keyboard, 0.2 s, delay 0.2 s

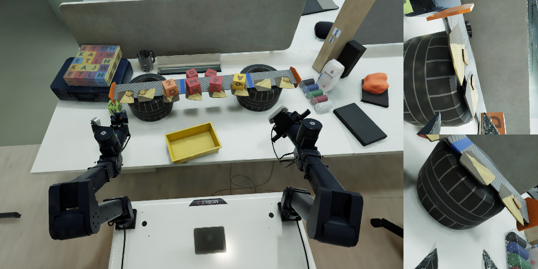R 296 700 542, -18 28 94, 69 -64 33, 33. L -325 686 541, -2 15 99, 21 -97 15, 33. Camera 858, -2 84 55, 100 3 0

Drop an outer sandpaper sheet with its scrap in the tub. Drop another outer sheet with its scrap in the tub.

R> d11 r2 w17 i2 q1 l7 x1 L> a4 f1 w11 q2 l4 x1
